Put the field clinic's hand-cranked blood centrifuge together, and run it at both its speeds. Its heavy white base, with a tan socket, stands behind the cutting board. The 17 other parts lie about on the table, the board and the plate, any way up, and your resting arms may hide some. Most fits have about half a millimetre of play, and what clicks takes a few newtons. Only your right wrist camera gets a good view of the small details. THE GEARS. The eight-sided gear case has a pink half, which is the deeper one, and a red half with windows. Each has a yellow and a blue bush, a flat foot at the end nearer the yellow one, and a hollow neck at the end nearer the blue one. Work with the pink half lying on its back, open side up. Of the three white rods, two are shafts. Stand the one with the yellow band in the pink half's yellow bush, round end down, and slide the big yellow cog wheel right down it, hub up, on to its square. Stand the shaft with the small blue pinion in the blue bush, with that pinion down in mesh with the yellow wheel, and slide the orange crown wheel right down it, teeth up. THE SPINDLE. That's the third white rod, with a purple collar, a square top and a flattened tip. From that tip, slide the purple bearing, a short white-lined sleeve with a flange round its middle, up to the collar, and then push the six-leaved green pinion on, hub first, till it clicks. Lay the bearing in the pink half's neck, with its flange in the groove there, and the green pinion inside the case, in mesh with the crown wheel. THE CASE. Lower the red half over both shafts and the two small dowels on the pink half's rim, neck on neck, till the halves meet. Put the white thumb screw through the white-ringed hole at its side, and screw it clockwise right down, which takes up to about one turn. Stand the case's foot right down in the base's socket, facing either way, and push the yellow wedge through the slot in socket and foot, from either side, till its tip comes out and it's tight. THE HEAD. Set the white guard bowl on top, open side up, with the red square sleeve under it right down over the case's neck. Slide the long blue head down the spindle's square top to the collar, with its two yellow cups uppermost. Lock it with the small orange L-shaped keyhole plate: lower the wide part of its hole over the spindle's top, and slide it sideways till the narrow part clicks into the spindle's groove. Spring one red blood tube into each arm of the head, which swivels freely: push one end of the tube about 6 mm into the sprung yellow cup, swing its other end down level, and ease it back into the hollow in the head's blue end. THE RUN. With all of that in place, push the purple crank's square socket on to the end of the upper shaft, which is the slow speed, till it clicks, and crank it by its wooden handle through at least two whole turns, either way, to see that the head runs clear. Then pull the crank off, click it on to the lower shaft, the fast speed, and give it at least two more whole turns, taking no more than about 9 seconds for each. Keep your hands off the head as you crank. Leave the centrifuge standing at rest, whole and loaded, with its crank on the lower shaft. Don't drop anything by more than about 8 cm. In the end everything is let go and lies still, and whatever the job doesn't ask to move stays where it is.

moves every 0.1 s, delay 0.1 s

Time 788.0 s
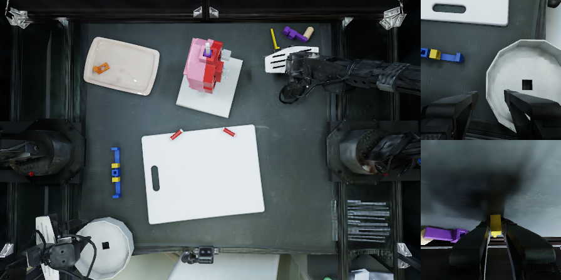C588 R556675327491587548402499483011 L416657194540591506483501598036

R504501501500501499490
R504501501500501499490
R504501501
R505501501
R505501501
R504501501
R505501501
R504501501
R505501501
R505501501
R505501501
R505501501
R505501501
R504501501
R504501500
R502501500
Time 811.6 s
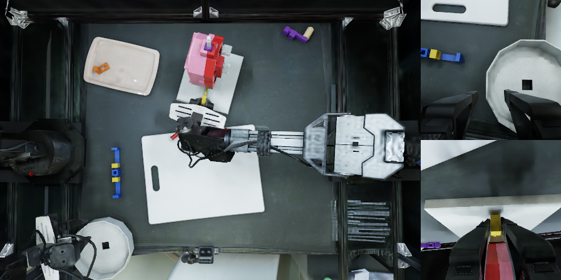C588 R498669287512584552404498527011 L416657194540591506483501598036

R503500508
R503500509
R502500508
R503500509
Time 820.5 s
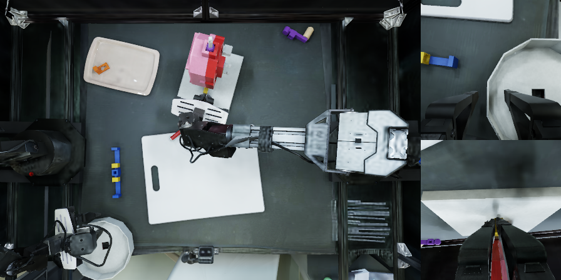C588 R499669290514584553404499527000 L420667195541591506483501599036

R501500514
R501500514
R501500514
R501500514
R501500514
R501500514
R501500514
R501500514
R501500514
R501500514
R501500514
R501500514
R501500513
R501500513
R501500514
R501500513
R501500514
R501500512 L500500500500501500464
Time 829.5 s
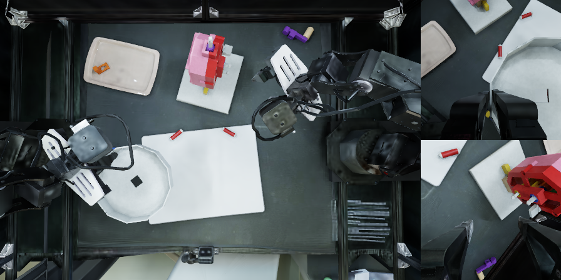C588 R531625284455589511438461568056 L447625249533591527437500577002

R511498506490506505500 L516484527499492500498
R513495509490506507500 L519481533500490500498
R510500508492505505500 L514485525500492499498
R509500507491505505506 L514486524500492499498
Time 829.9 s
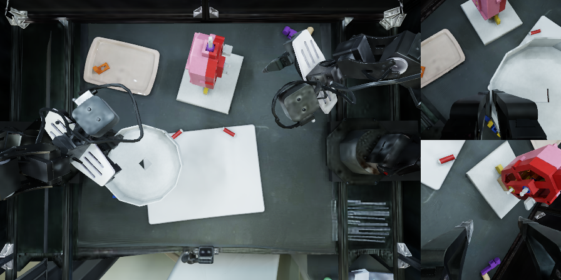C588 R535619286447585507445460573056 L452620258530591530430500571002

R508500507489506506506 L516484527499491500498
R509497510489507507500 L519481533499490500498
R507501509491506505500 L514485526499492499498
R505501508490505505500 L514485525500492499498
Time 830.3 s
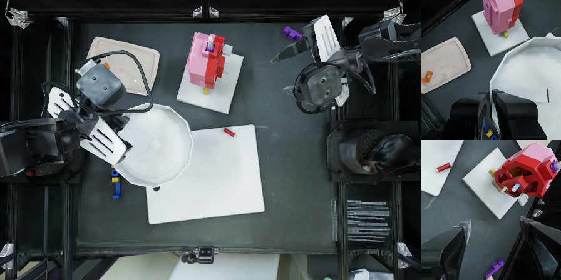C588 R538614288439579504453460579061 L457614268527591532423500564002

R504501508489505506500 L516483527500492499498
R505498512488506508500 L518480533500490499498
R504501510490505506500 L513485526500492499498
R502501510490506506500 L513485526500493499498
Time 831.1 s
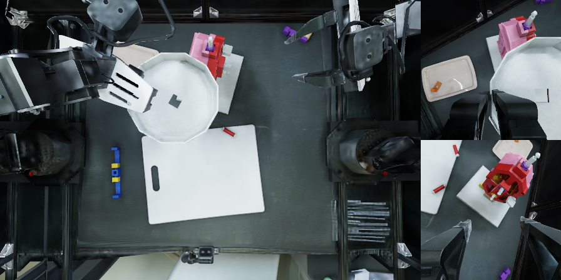C588 R540606293425566500469465588061 L467604286520591537413500549002

R498503512489505507500 L515482528500492499498
R498503514487506509500 L517479533500491499498
R498507513489505506500 L511483526500492499498
R496507513488506507500 L511483526500493499498
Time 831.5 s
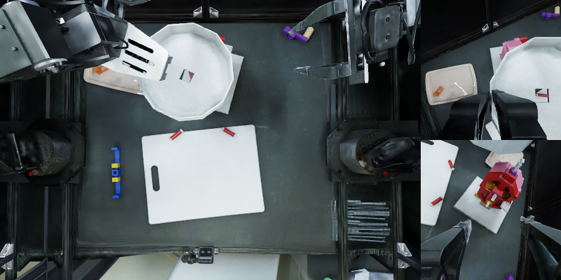C588 R540602296419558499476468592061 L472599295516591539409499541002

R495507514487506508500 L514481528500492499498
R495507515487506509500 L514480532500491498498
R497509513489505506500 L508485523501493498498
R494509514489505507500 L506487519501495498498
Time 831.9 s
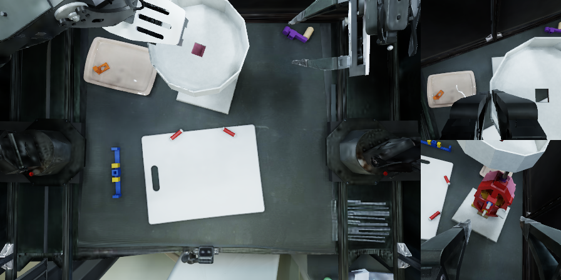C588 R538600299413549499484474595061 L477594304513591540405499532002

R492510515488506509500 L507487517501495498498
R492510516487506509500 L506488518500495499498
R495511513489505506500 L503490514500496499498
R494512513490505505500 L500493511501497499498
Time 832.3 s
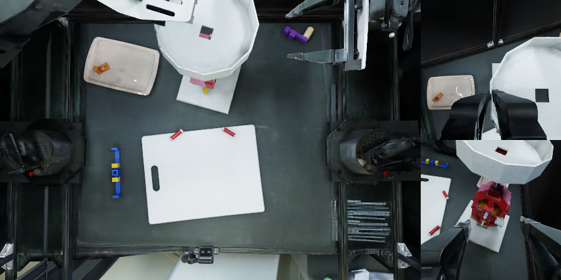C588 R536598301408540499490480597061 L480592309511591540404499528002

R493513513490505505500 L500495507
R492514514490505505500 L500496506
R495514511492503503500 L499497505
R497515508493502501500 L498499505
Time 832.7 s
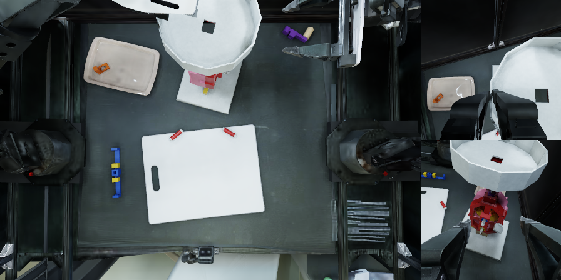C588 R534598303406534501495485599061 L481592311510591541404499526002

R499515506494501500500 L498501504
R499515505494501499500 L497503503
R499515506495501499500 L497501502
R499515506495501499500 L496498502
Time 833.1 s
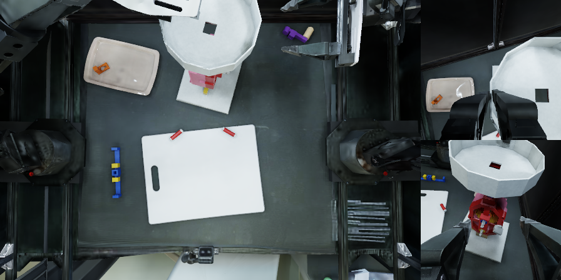C588 R533598304405533501496485599061 L482594311510591541404498527002

R499514505495501499500 L495495502501498497498
R499514505495501499500 L495493502501498497498
R499514505495501499500 L495492501501498497498
R499514505495501499500 L494492501500498497498
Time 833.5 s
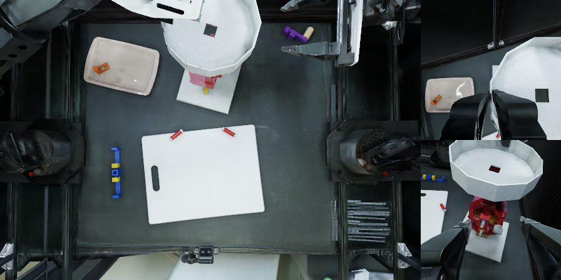C588 R533598304405533501496485599061 L482595312510591541404498527002

R500514505495501499500 L495491501501498497498
R500514505495501499500 L495491501501498497498
R499514505495501499500 L495491501
R499514505495501499500 L495491501
R499514505495501499500 L495491501
R500514505495501499500 L495491501
R500514505495501499500 L495491501
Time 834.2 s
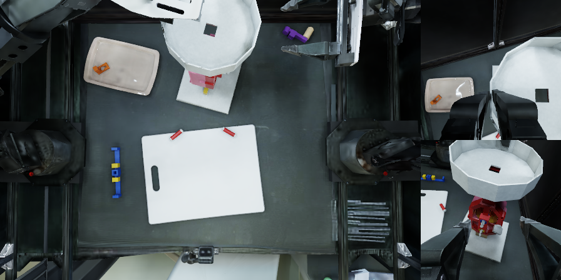C588 R533598304406533501496486599061 L482595312509591541404498527002

R500511504496501500500 L495491501
R500510503496501500500 L495491501
R500509503496501500500 L495491501
R500508504497501500500 L495491501
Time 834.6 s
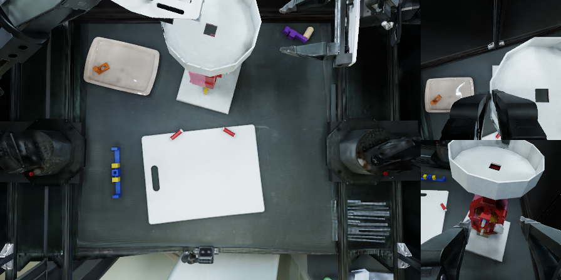C588 R533599304405533501496487599061 L482595312509591541404498527002

R500509504496501499500 L495491501
R500508504497501499500 L495491501
R500509504497501499500 L495491501
R500508504497501500500 L495491501
R500508503497500500500 L495491501
R500509503497500500500 L495491501
R500509504496501499500 L495491501
R500509504496501499500 L495491501
R500508504496501499500 L495491501
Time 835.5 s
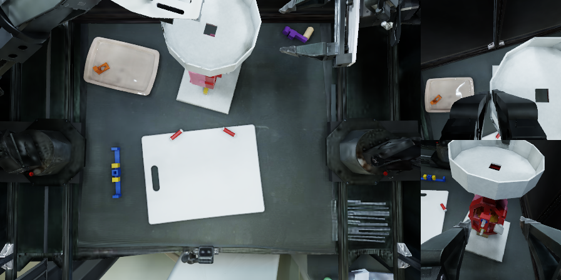C588 R533599304405533501496487599061 L482595312509591541404498527002

R500508504497501499500 L495494501
R500508504497501500500 L496498502
R500508504497501500500 L498507502
R500508504497501500500 L499514502499500499498
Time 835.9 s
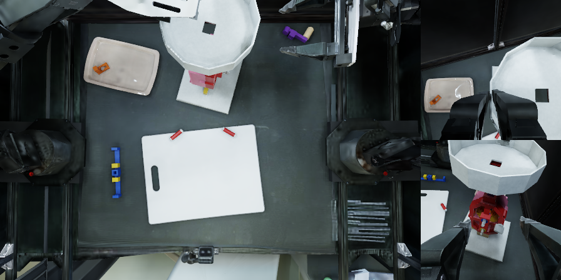C588 R533599304405533501496487599061 L481595312511590541403500526002

R500509504497501499500 L500516501
R500508504497501499500 L499517501
R500509503497501499500 L499516501499499499498
R500508503497500499500 L500514500
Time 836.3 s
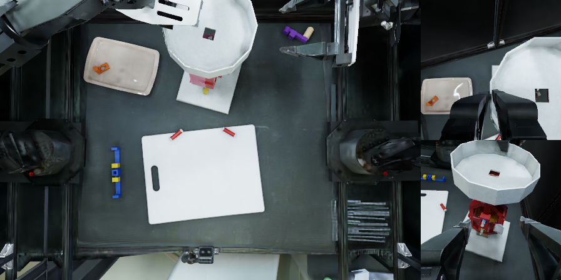C588 R533599304405533501496487599061 L481601312511591541403500526002

R500508503497500499500 L499510501
R500508503497501500500 L499507500
R500508504497501500500 L499506500
R500507504497501500500 L499504500
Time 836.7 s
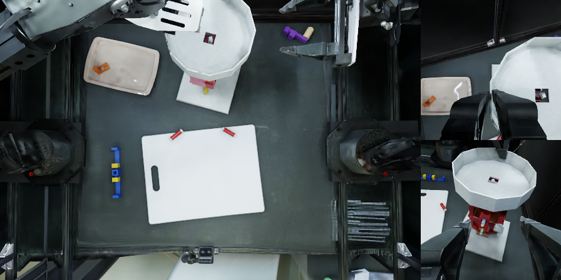C588 R533599304406533501496487599061 L481605312511591540403500526002

R500508503496501500500 L499505501
R500508504497501499500 L498505500
R500508504497501499500 L498505501
R500508503497501500500 L498503500
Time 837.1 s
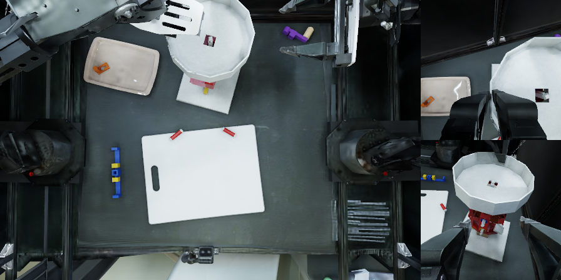C588 R533599304405533501496487599061 L481608312511591540403500526002

R500507503497501500500 L499503501
R500507503497500500500 L499502501
R500507503497500499500
R500507504497501499500 L498499501
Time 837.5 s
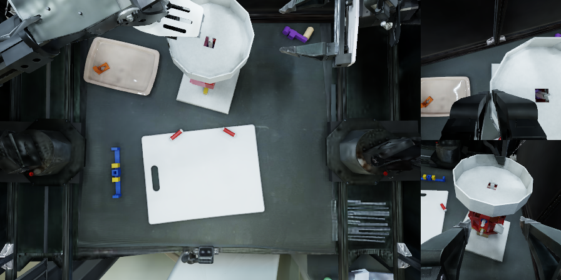C588 R533599304405533501496487599061 L481609312511591540403500526002

R500507504497501500500 L498499501
R500507504497501500500 L498498501
R500507504497501500500
R500507504497501500500
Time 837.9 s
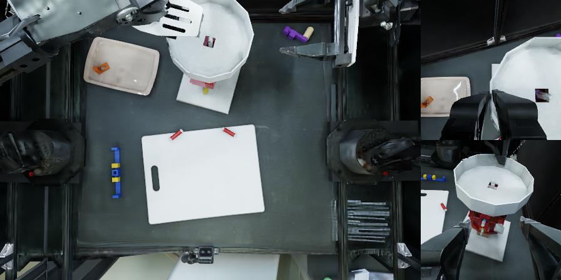C588 R533599304405533501496487599061 L481609312511591540403500525002

R500507504497501500500
R500507504497501499500
R500507504497501499500
R500507504497500499500
R500507504497500500500
R500507504497501500500
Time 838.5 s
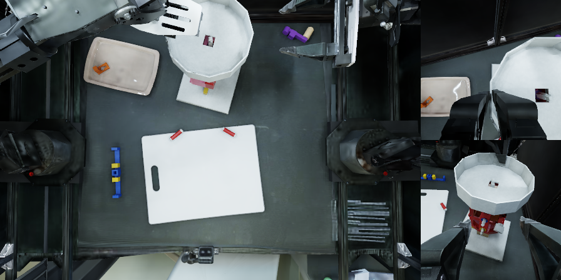C588 R533600304406533500496487599061 L481609312511591540403501525002

R500506505497501500500
R500507505497501500500
R500506504 L500500500499500499498
R500507505497501500500 L501500499
R500507505497501500500 L500500499
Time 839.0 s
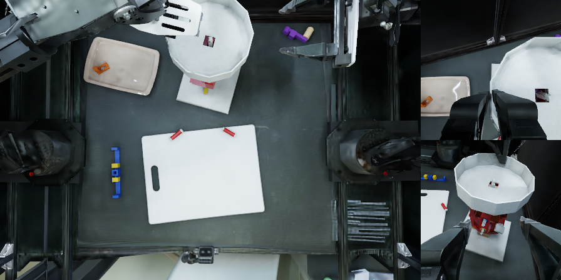C588 R533600304406533500496488599061 L481609312512591540403501525002

R500507505497501500500 L501500498
R500507505497501499500
R500507505497501499500 L502500498
R500507505 L502501498
R500506504 L502501498
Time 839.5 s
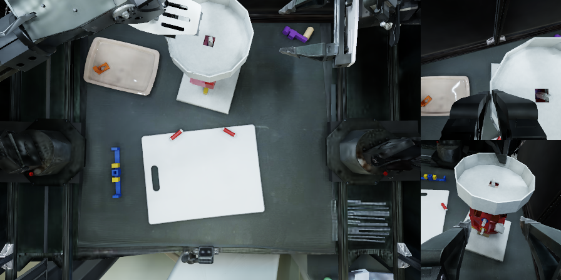C588 R533600304406533500496488599061 L481609312512591539403502525002

R500506505 L502502498
R500505504 L502504498499501501498
R500504504 L502505498
R500504504 L502506499
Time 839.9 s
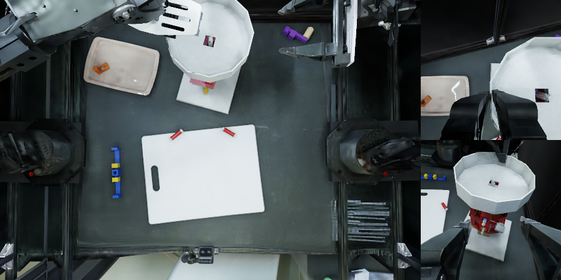C588 R533600304406533500496488599061 L481609312512591539403502525002

R500504504 L502506499
R500504504 L502507499499501502498
R500503503 L501506499
R501504503 L501506500
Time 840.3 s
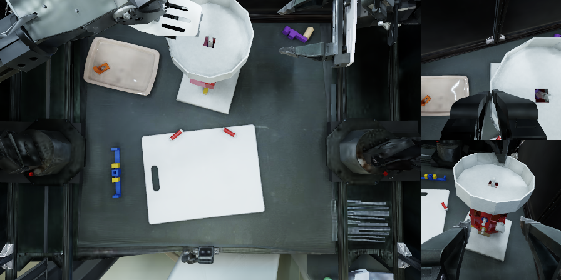C588 R533601304406533500496489599061 L481609312512591539403502525002

R501502503 L502506500
R501502503 L501506500
R500502503 L501506500
R500502503 L501506500
R500501503 L501506500
R500501503 L501506500
R500502502 L501505500
R500502502 L501503500
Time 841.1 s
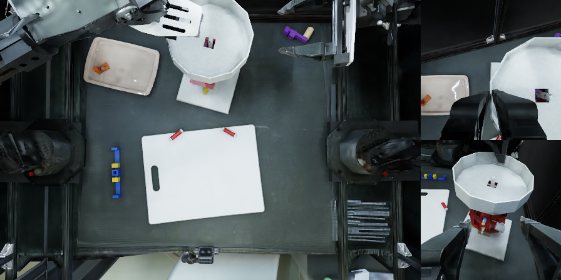C588 R533601304406534500496489599061 L481610312511592538403502525002

R500501503 L501502500
R500501502
R500502502
R500501503
R500501502
R500502502 L501502500
R500501503 L501502501501500499498
R500501502 L501504501
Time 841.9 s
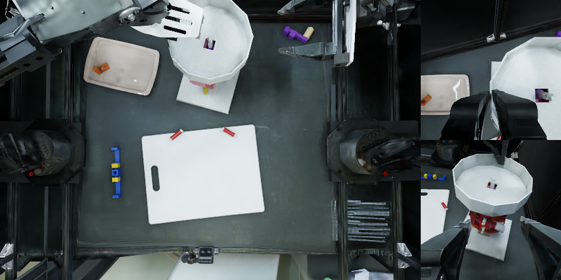C588 R533601304406534500496489599061 L481611312511592538403501525002

R500501502 L501505500
R500501503 L500504500
R500501502 L500504500
R500502502 L500505500
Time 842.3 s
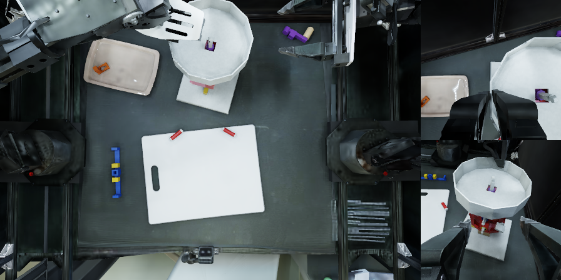C588 R533601304406534500496489599061 L482613312511592538403501526002

R500502502 L500504500
R500501503 L499503500
R500502502
R500502502
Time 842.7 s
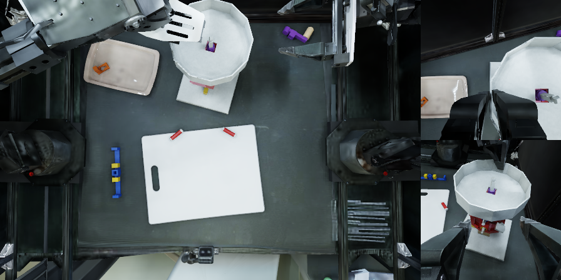C588 R533601304406534500496489599061 L482614312512591539403502526002

R500501503
R500501502 L498501499
R500502502
R500501503
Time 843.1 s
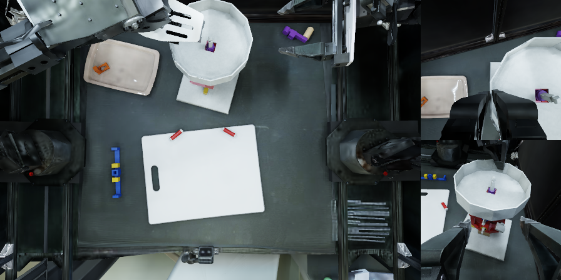C588 R533601304406534500496489599061 L482615312512591539403502525002

R500501502
R500502502
R500501503
R500501502
R500502502
R500502502
R500501502
R500501502
R500501502
R500502502 L501500500500501500514
R500501502 L500500500500501500508
R500501502 L500500500500500500521
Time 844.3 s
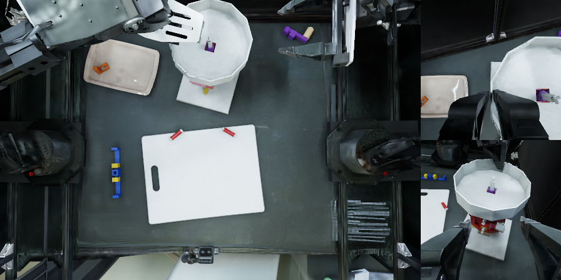C588 R533601305406534500496489599061 L481615312511591539403501525008

R501502502 L500499500500500499514
R501502502 L500488501500500499509
R500501502 L500478501
L498465498498499499500
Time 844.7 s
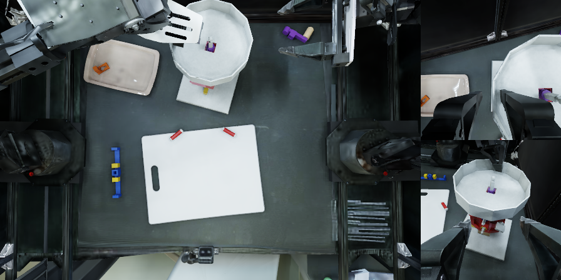C588 R533601305406534500496489599061 L481613312510592538403501524025

R500501502 L496460496496499499500
R500501502 L488470485491497500500
L481482476487496500500
L483489479488496500500
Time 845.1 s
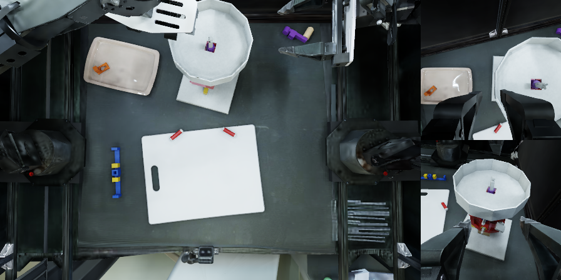C588 R533601305406534500496489599061 L478605307508595532403501522025

L480493479490496499507
L477502475490496499507
L474506471490496499505
L481505478493497499500
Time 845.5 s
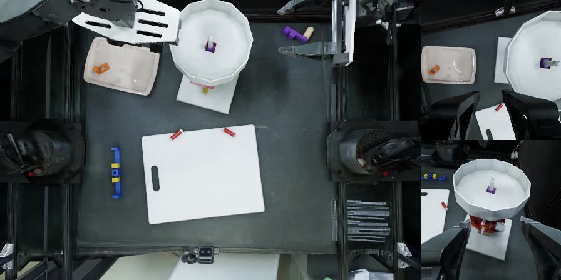C588 R533601305406534500496490599061 L470605297506598518402503517032

L482509478493497500500
L481513475492498500500
L479515470492498500500
L485511477494498499500
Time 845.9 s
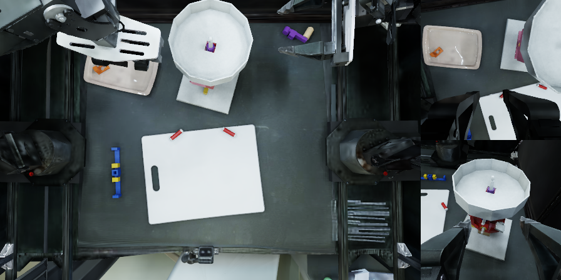C588 R533601305406533500497490599061 L462609289504599510401503513032

L485513476494499499507
L483517474493498500507
L481519470492498500500
L486515477494499500500
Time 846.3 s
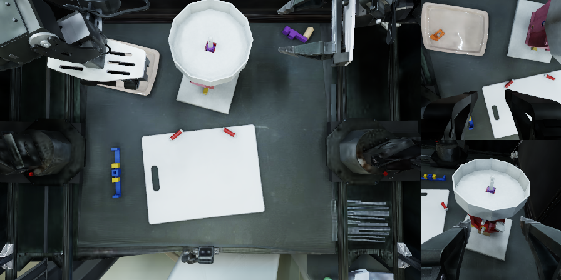C588 R533601305406533500497490599061 L456614282504600504401504510038

L486516477494499500500
L485520475493498500500
L482523471492498500500
L488517478494499500500
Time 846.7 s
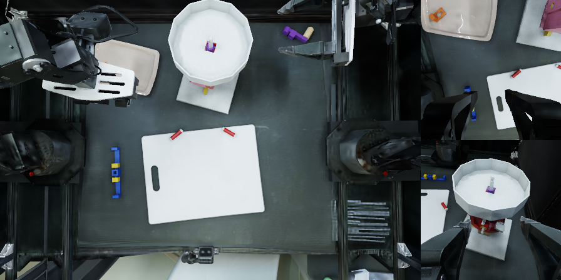C588 R533601305406533500497490599061 L449621272504600496400504507038

L487518478494499500505
L485522475493498500505
L483525472492498500500
L489519478494499500500
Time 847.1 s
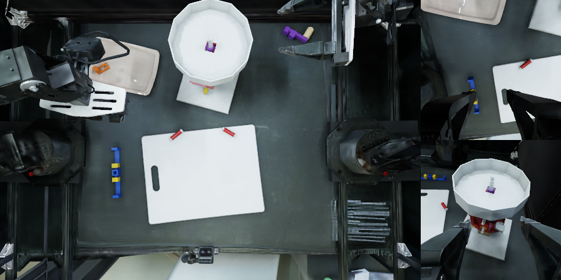C588 R533601305406533500497490599061 L444627266504599490400504505043

L488520479493498501500
L486524477492498501500
L484528474491498501500
L489521479493498501500
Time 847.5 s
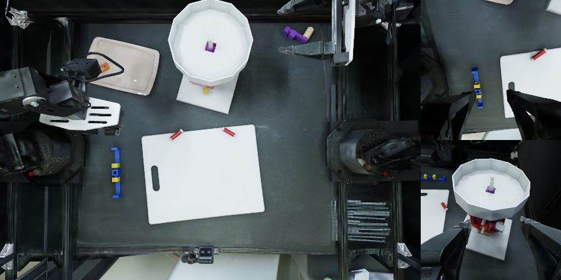C588 R533601305406533500497490599061 L438635257504598481400504502043

L489523480493498501500
L487527478492497502500
L485531475490497502500
L489524481492498501500
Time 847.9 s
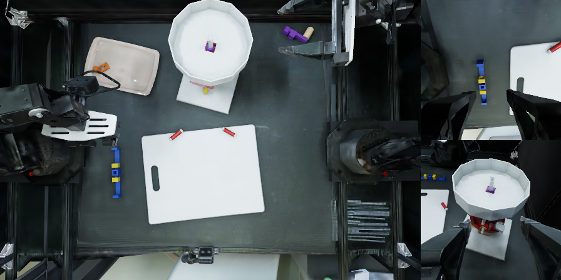C588 R533601305406533500497490599061 L433642251503597475400503498043

L491524482492498501500
L491526483492498501500
L492526483491498501500
L494521487493498502500
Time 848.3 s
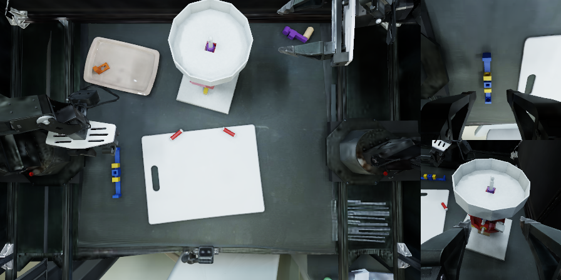C588 R533601305406533500497490599061 L429651245504594467400503496043

L497518490494498502500
L498516491495498502500
L499514492496499502500
L499512493497499501500
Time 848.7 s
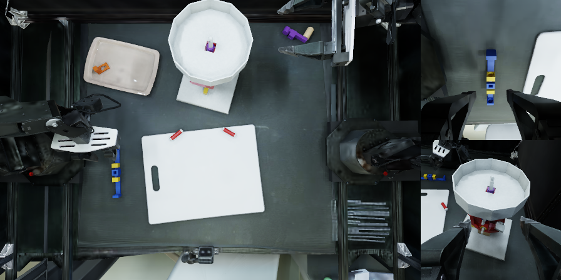C588 R533601305406533500497490599061 L428657242504593462400502494043

L499511493497500501500
L499508494497500501500
L500508494
L501507492
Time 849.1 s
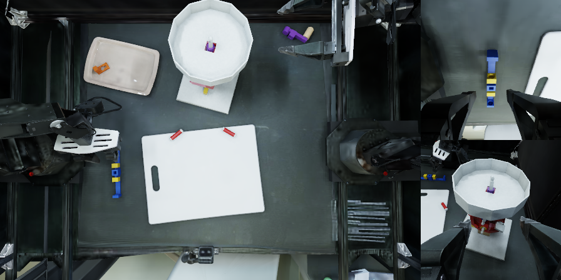C588 R533601305406533500497490599061 L428659241505592461400502493043

L501508491
L500506493
L499505496
L499503497
